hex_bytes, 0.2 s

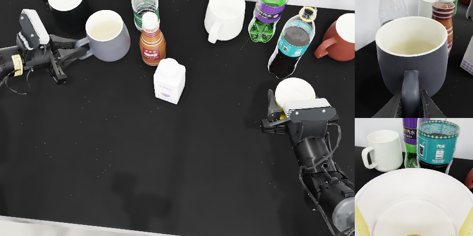R 224 757 326, -12 32 94, 99 0 12, 64. L -212 782 447, 79 42 45, 51 -2 -86, 15. Camera 887, 0 94 34, 100 0 0

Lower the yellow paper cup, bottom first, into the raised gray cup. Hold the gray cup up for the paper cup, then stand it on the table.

8008008008008008005DE800800800800800800FF2
